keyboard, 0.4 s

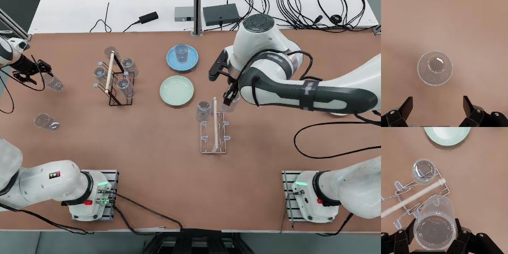R 157 668 359, 1 100 -1, 51 1 86, 68. L -797 797 544, 1 100 1, 87 -2 50, 89. Camera 936, -2 95 32, 100 2 0

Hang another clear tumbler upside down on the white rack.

R> x40 L> a1 f1
